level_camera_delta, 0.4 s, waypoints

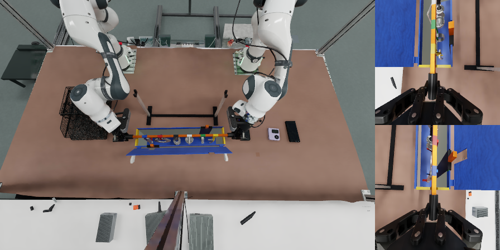R -336 819 196, 18 95 -25, 2 -26 -96, 27. L 262 818 208, -16 95 -26, -2 27 96, 27. Camera 1050, 0 95 31, 100 0 0

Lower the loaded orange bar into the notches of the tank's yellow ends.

R501507498500500500473 L501507498500500500473
